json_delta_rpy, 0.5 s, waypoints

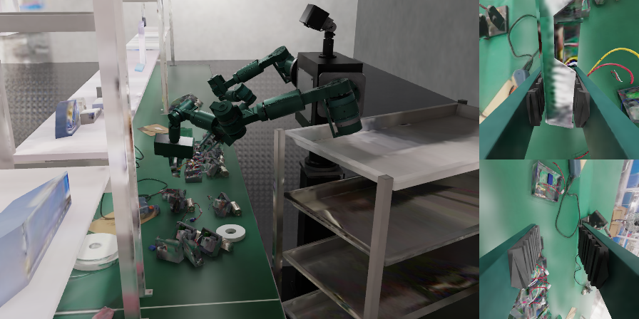R 417 -263 213, 70 -2 -71, 71 -3 70, 34. L 552 -49 217, 5 -60 -80, -99 8 -13, 22. Camera 473 1775 891, -10 -93 -34, -99 10 0

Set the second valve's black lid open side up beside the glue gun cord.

{"right": {"position": {"x": 1.6, "y": -2.6, "z": 0.0}, "rotation": {"roll": 0.2, "pitch": -0.2, "yaw": -0.2}, "grip": 0.41}, "left": {"position": {"x": 18.7, "y": -43.9, "z": -27.7}, "rotation": {"roll": -7.6, "pitch": -7.7, "yaw": 9.4}, "grip": 0.00}}
